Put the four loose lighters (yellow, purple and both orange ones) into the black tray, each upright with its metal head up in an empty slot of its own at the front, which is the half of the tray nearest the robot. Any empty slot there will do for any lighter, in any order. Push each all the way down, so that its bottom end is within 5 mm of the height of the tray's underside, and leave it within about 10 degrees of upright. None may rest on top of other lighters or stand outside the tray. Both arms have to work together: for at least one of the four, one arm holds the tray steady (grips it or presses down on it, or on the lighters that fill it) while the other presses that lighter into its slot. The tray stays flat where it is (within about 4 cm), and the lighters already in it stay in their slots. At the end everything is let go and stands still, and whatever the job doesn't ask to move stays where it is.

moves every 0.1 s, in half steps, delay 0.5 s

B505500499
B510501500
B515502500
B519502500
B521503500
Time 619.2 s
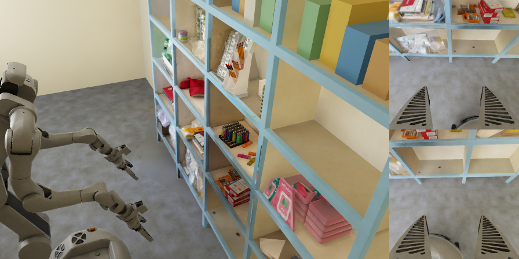C534 R438872552542589520538503408119e328764517 L404867659550585519539498408118e288764623 E500533

B522503500
B522504500
B522504500
B522504500
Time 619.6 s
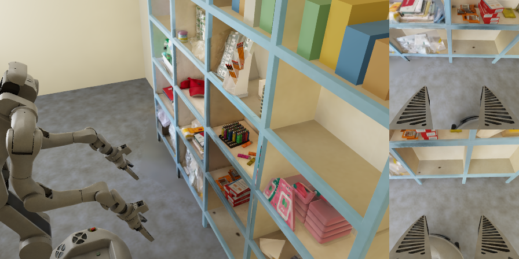C534 R439872552542589520538503408119e329764518 L406867660550585519539498408118e289764624 E500533

B522504500
B523504500
B523505500
B523505500
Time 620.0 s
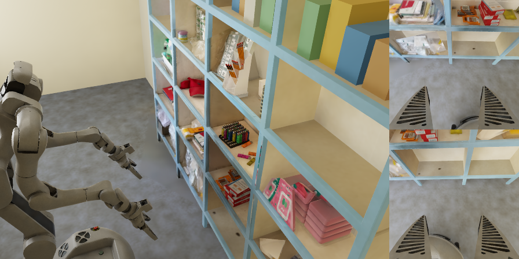C534 R443872554542589520538503408119e334764520 L410867662550584519539498408118e293764626 E500533

B523505500
B522504500
B522504500
B522504500
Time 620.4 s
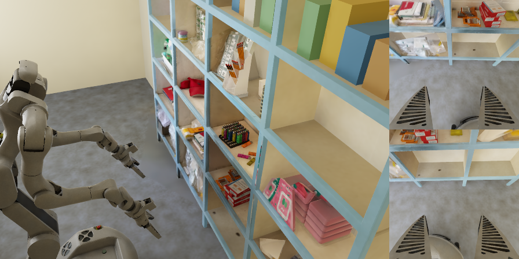C534 R448872557542589520538503408119e338764522 L414867664550584519539498408118e298764628 E500533

B522504500
B523505500
B523505500
B523505500
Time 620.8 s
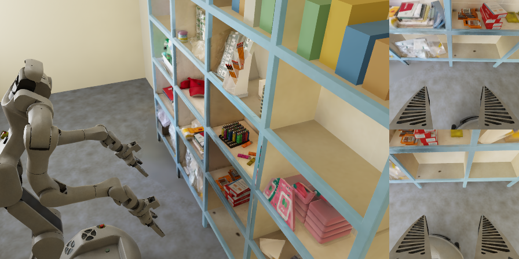C534 R452872559542589520538503408119e342764524 L418867666550584519539498408118e302764630 E500533

B523504500
B522504500
B522504500
B522504500
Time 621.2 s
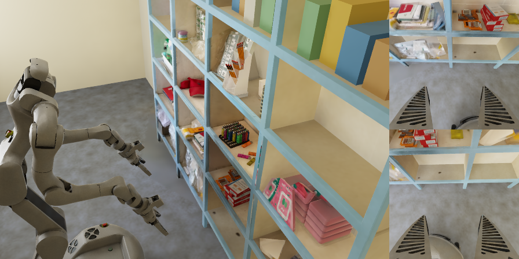C534 R457872562542589520538503408119e347764527 L423867669550584519539498408118e307764633 E500533

B522504500
B522505500
B522505500
B522505500
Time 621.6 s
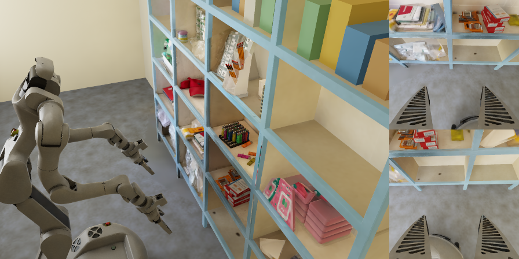C534 R461872564542589520538503408119e351764529 L428867671550584519539498408118e311764635 E500533

B523504500
B523504500
B523504500
B523504500
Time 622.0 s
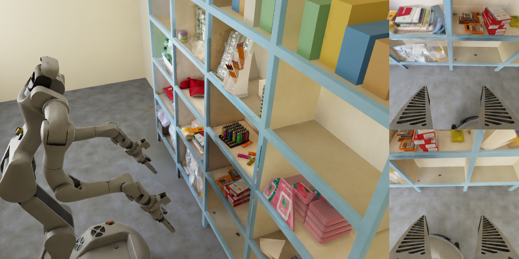C534 R466872566542589520538503408119e356764532 L432867674550584519539498408118e315764638 E500533

B522504500
B522505500
B522505500
B522505500
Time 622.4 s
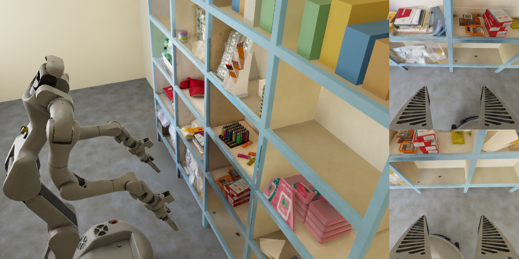C534 R470872569542589520538503408119e360764534 L437867676550584519539498408118e320764640 E500533

B523504500
B523504500
B523504500
B523504500
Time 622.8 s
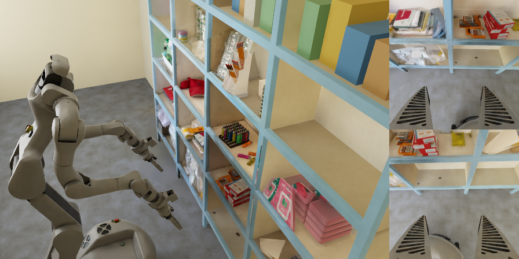C534 R475872571542589520538503408119e365764536 L441867678550584519539498408118e324764642 E500533

B522504500
B522505500
B522505500
B522505500
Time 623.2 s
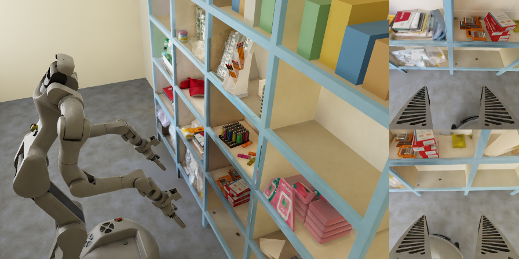C534 R479872574542589520538503408119e369764539 L445867681550584519539498408118e329764645 E500533

B522504500
B522504500
B522504500
B523504500
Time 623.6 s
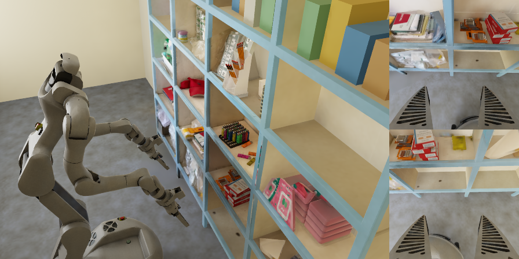C534 R483872576542589520538503408119e374764541 L450867683550584519539498408118e333764647 E500533

B523505500
B523505500
B523505500
B522504500
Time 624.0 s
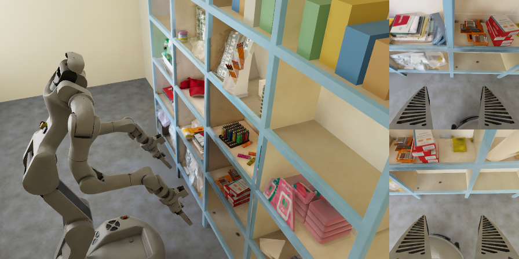C534 R488872578542589520538503408119e378764544 L454867686550584519539498408118e338764650 E500533

B522504500
B522504500
B522504500
B523504500
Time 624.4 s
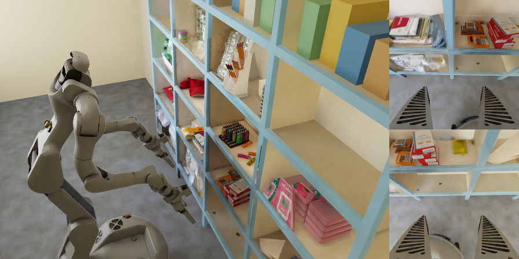C534 R492872581542589520538503408119e382764546 L459867688550584519539498408118e342764652 E500533

B523505500
B523505500
B523505500
B522504500
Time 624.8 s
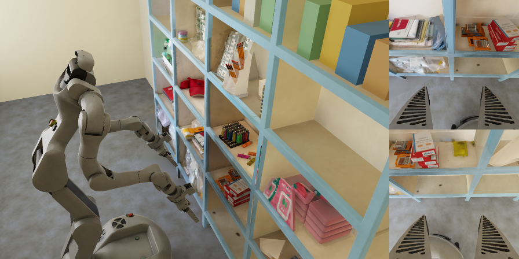C534 R497872583542589520538503408119e387764549 L463867690550584519539498408118e346764654 E500533

B522504500
B522504500
B522504500
B522505500
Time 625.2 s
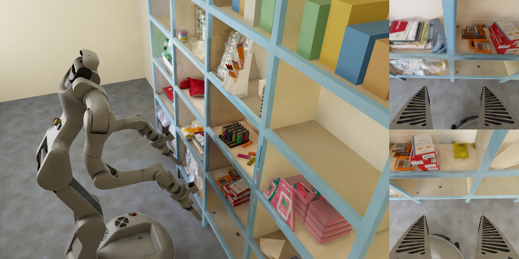C534 R501872586542589520538503408119e391764551 L468867693550584519539498408118e351764657 E500533

B522505500
B523505500
B523504500
B523504500
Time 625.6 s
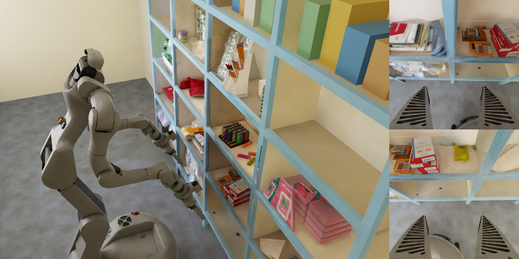C534 R506872588542589520538503408119e396764553 L472867695550584519539498408118e355764659 E500533

B523504500
B522504500
B522504500
B522504500
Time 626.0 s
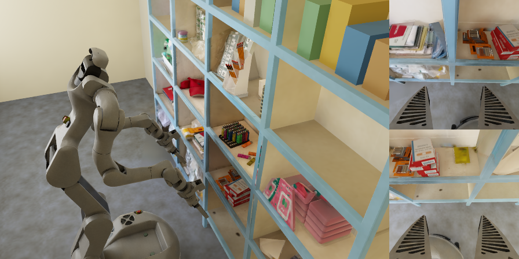C534 R510872590542589520538503408119e400764556 L476867698550584519539498408118e360764662 E500533

B522505500
B522505500
B523505500
B523504500
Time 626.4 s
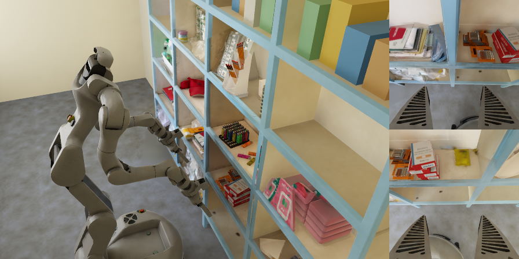C534 R514872593542589520538503408119e405764558 L481867700550584519539498408118e364764664 E500533

B523504500
B523504500
B517504500
B512503500
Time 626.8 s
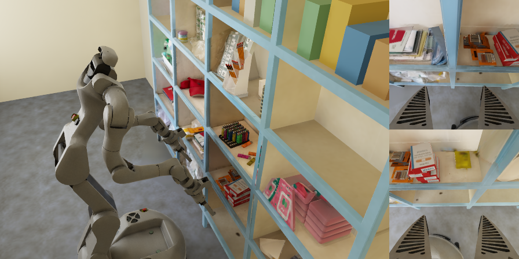C534 R519872595542589520538503408119e409764560 L485867702550584519539498408118e369764666 E500533

B508503500
B505502500
hold
hold
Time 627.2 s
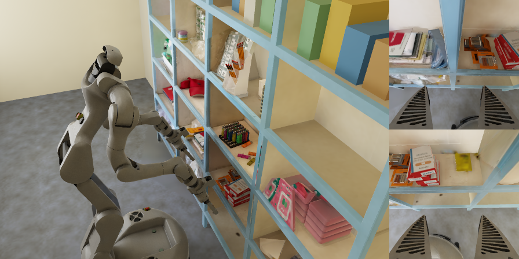C534 R523872597542589520538503408119e413764563 L489867705550584519539498408118e373764669 E500533

hold
hold
R497466523500504496460 L504478491500500500460
R495432545502510490460 L505452483500500500460
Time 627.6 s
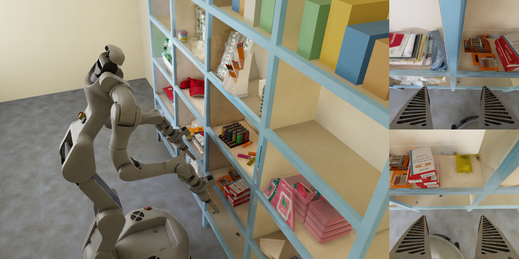C534 R525872599542589520538503408119e415764564 L492867706550584519539498408118e375764670 E500533

R491416561503512488460 L509440478500498496460
R490418558502512490472 L509440478498496488472
R492416559502512490479 L510442476497494486480
R495414556502512490500 L510442476497494486500
R499414556503512488500e472482528 L516440476498494484500
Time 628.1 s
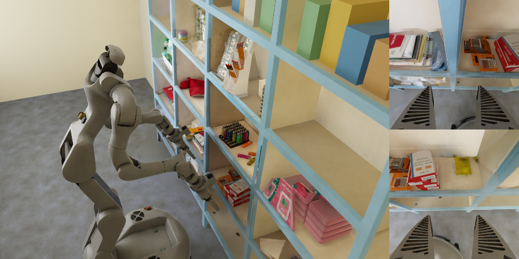C534 R526868601545587519536502407088e413763566 L492864705550584519539498408087e374764669 E500533

R504414555503512488500e480484522 L519440475498494484500
R510416556503512488500 L521440474498494484500
R516414558504512489500 L522440477498494484500
R523412556504512489500 L525442475496494483500
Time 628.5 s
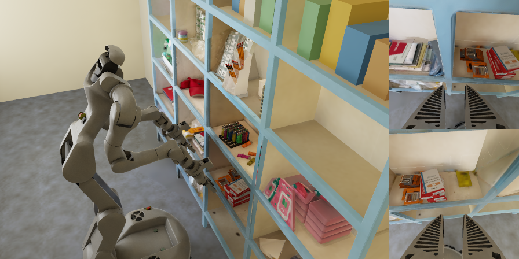C534 R525850613553583516529500404045e404759575 L494851701555581520541494409045e371764664 E500533

R532410554503512486500e514492529 L527442476496494483500e482494486
R548412553503512486500e531500525 L529444477498494482500e484494491
R560416550501512486500 L529444481500494483500
R551440535502508490500 L520462487498494488500
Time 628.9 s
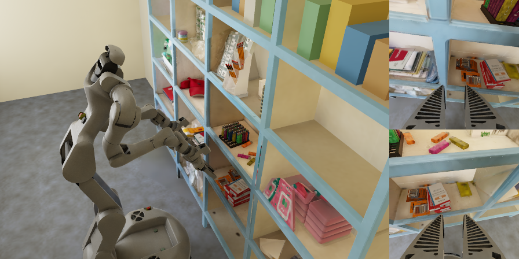C534 R525834623561579512521499402045e400755581 L498839697563575521544489411045e367763657 E500533

R535462525503506493500e530506510 L516476491499496493500
R530476512502504494500e530512499 L513484494498498495500e497502514
R530478512500502494500 L513482494e494502519
R530478512500504496500 L512482496500498496500
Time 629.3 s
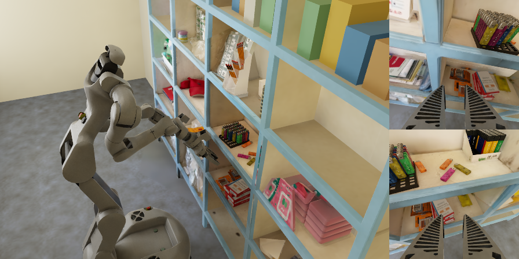C534 R530820632567574508513499401045e401753587 L503829693570568523545483413045e364762654 E500533

R528478511501504496500 L515480495500498494500
R528476511501504496500e525504508 L515482495500498494500
R529478507500504496500e525504503 L513486494500498496500
R530478510500504494500 L513486494500498496500e499502514
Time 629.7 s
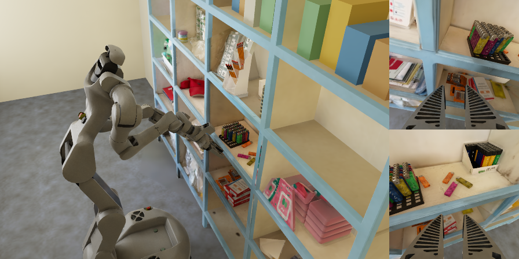C534 R538811637571570506509499400045e407753591 L506824690573564524547479414045e363761652 E500533

R528478511502504494500 L513484494500498496500e497502518
R526480510 L514484497500500494500
R525480508501504496500 L514486497
R523482507 L512488496500498496500
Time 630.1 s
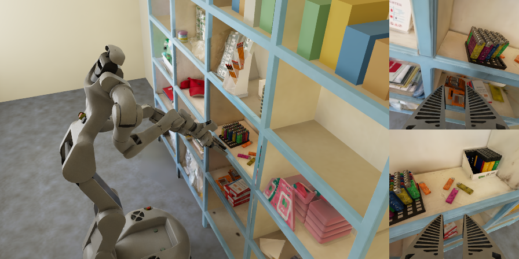C534 R542808639572569504506499400045e411753593 L509820690575562525547477415045e363761653 E500533

R521484506500504496500 L511490494
R520484504 L510490496500498496500e502502512
R517486505 L510492497e500502515
R526480506e525500508 L517482505499498491500
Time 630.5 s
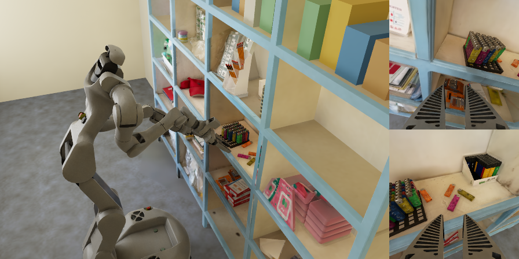C534 R547804641574567503504500400045e414753595 L511817689576560526547476415045e363762655 E500533

R535474510e536498512 L525470508497496486500
R532474511 L523472507498494484500
R524480510 L517482505498494484500
R512490507 L508494501497496490500
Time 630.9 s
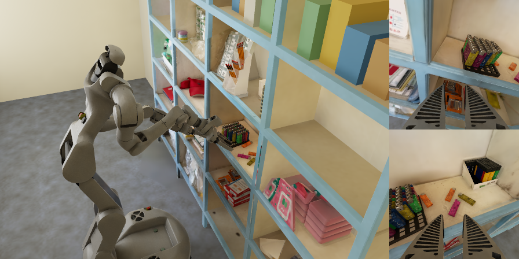C534 R550802642575566502503500400045e417752597 L512816688577558526548474416045e363762655 E500533

R505496504 Le497500507
Le498500510
hold
hold
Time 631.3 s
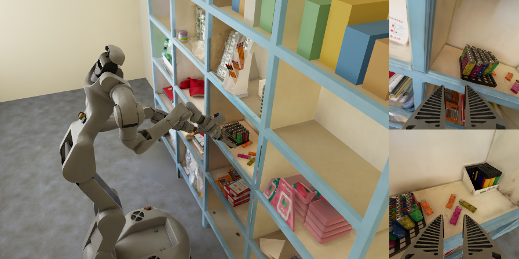C534 R555798644576565501502499400045e422751599 L517810690581551528548469418045e363762655 E500533

hold
hold
hold
hold
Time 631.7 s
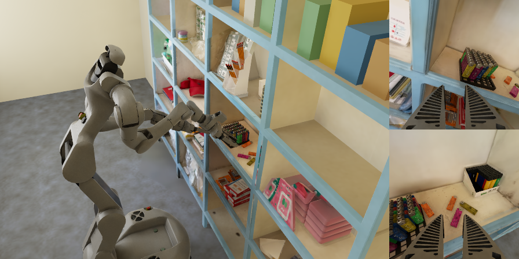C534 R556797644576565501502500400045e423751600 L517810690582549529548467418045e362761656 E500533

hold
R509510499
R516518498
R522520498501502498500
R518512498
R516514498
R516518498
